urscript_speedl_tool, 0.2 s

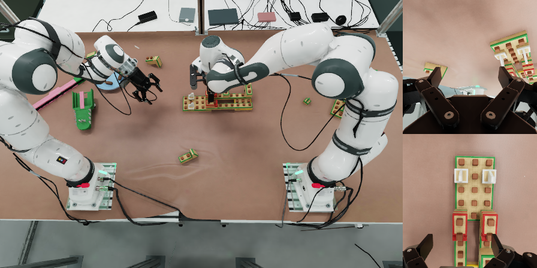R 24 962 666, -1 100 2, -2 -2 100, 88. L -246 957 646, 58 73 -36, 52 0 85, 87. Camera 1087, -2 91 42, 100 2 0

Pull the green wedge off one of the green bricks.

speedl(in_tool([0.008, 0.001, -0.029, 0.02, -0.05, 0.01]), a=5) # right
rq_move(1) # right
speedl(in_tool([-0.003, -0.002, -0.002, 0.00, 0.00, 0.00]), a=5) # left
rq_move(2) # left
